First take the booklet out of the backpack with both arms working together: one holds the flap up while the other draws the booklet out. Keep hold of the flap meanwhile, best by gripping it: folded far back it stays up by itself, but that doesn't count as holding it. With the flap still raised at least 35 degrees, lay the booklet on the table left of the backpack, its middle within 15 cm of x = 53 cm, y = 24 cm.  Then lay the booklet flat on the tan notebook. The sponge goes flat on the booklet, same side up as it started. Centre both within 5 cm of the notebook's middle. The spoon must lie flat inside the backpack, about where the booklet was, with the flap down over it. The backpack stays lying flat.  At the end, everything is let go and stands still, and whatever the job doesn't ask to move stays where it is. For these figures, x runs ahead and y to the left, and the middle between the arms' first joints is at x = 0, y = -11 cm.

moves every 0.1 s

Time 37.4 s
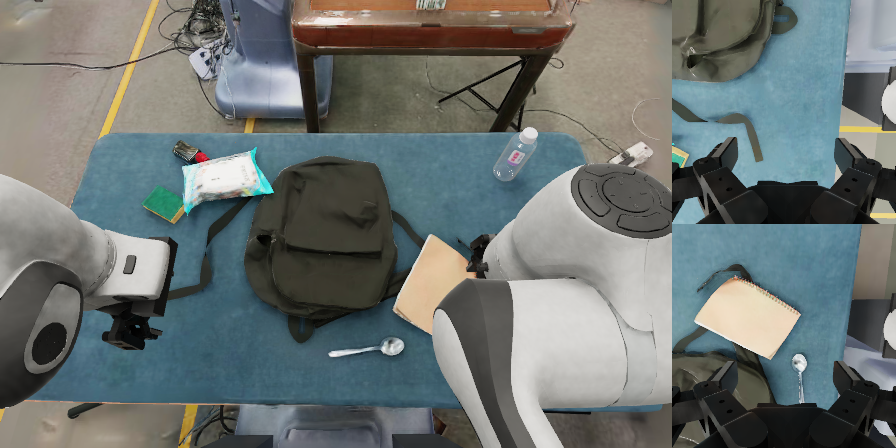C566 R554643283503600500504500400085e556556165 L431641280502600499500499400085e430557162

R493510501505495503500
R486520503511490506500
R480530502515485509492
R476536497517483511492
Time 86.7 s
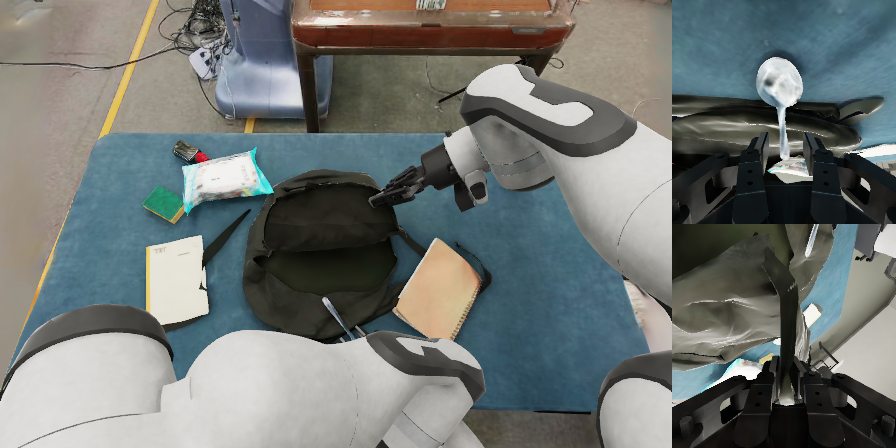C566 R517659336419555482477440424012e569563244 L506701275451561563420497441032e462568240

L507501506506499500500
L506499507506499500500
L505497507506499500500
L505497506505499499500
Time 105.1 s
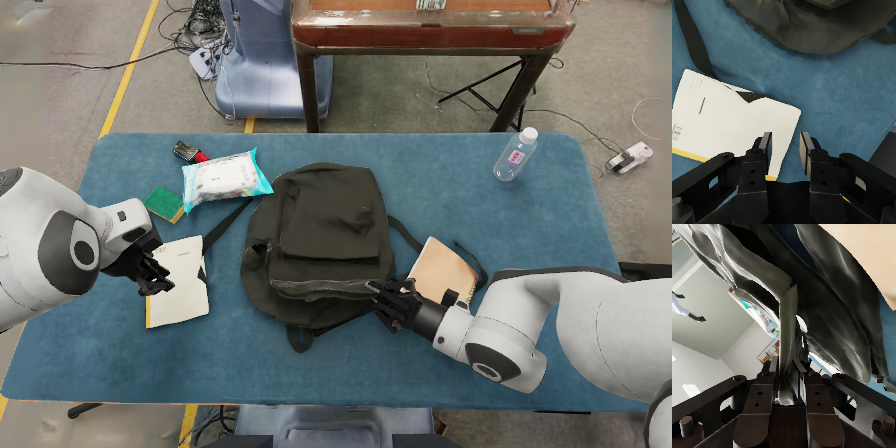C566 R515693300417525551477567430012e575562239 L412675299518598492555483418027e428549207

R505500504501504500490 L480511497490472493500
R505500504501504500490 L481511497490472493500
R504501502 L481511498490472493500
R502501499 L481511498490472493500
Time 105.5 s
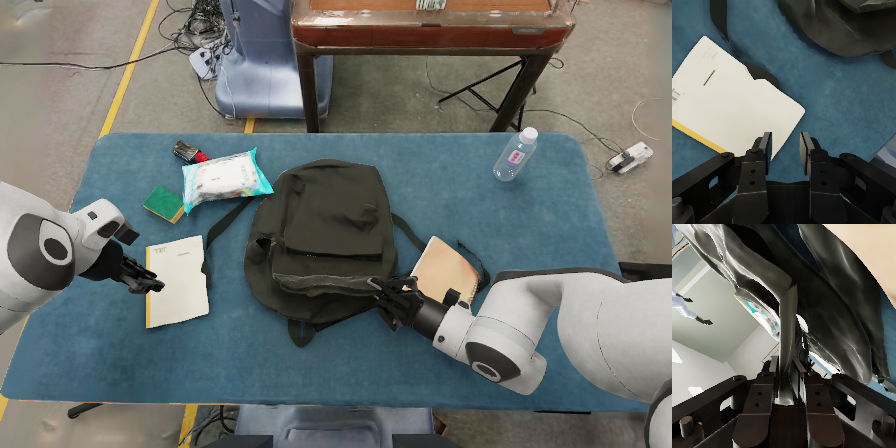C566 R516692301419524554475568431012e575562239 L405677298528596495576475440027e425550210

R501501497 L481511498490471493500
R500501497 L481511498490471492500
R500501497 L481511497490472492500
R499501497 L481511497490472492500
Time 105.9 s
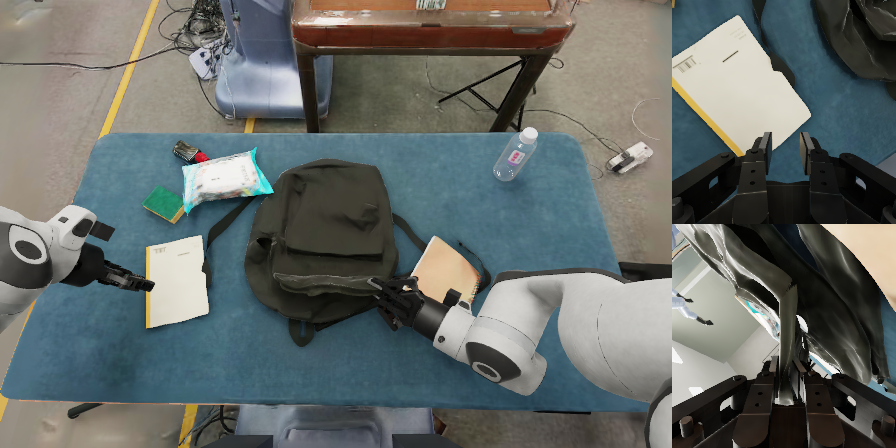C566 R517693301419524554474568431012e575562239 L399678298535594500587467464027e423550212

R499501497 L481511497490472492500
R499501497 L481511498490472492500
R499500497 L481511498490472491500
R499500497 L481511498490472491500
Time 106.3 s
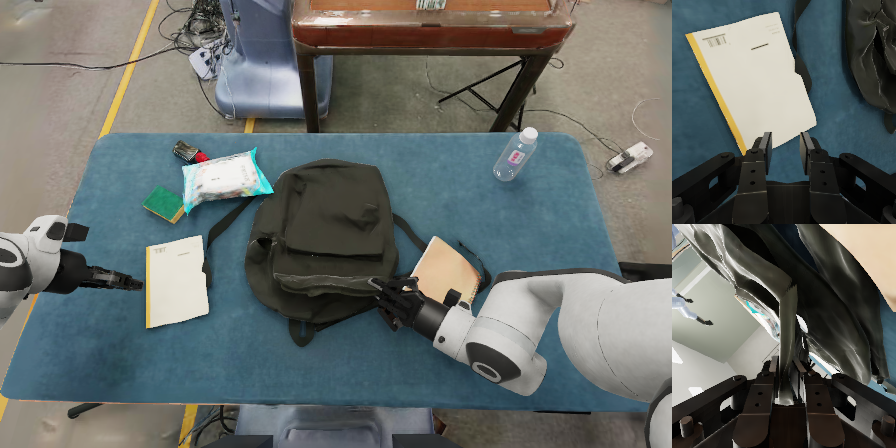C566 R517693301420524554475568431012e575562239 L393680297540591507591460491027e420551214

R499500498 L481511498490472491500
R499500498 L476517500491476492500
R499500498 L473523502492480493500
L479522503493486494500
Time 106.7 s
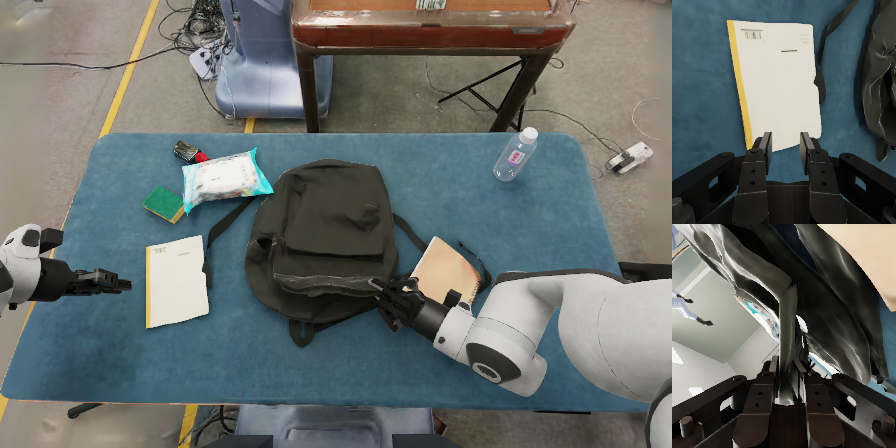C566 R517693301420524554474568431012e575562239 L385682297544589513588455513027e418552217

L481525505493491496508
L483525506494495497508
L484524507494497498506
L485523507495498498500
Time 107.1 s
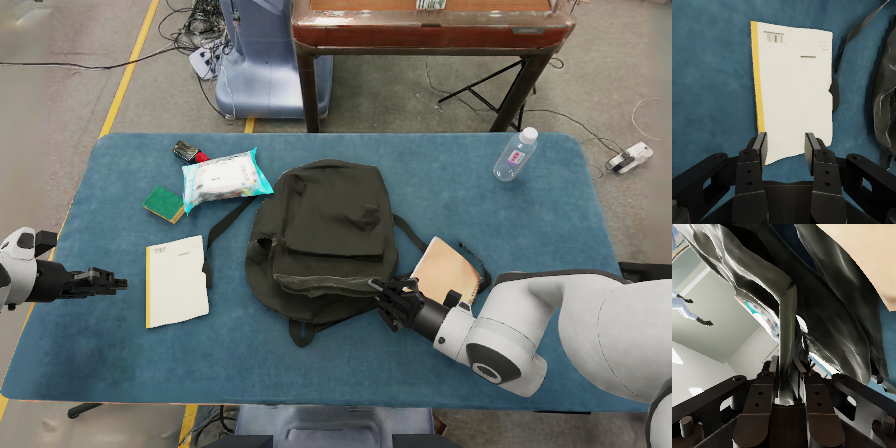C566 R517693301420524554474568431012e575562239 L381687298545588514587453518035e414554222

L486521505496499498500
L488519504496500498500
L489518503497500498500
L490517502497501498500
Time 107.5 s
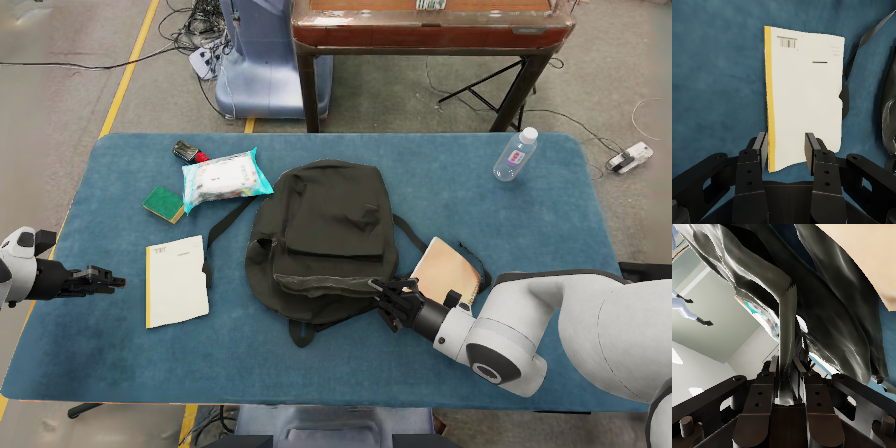C566 R517693301420525554474568431012e575562239 L378690300545588514586453520035e412556226

L491516502497501498500
L491516502497501498500
L494514501497501498500
L496512500497501498500
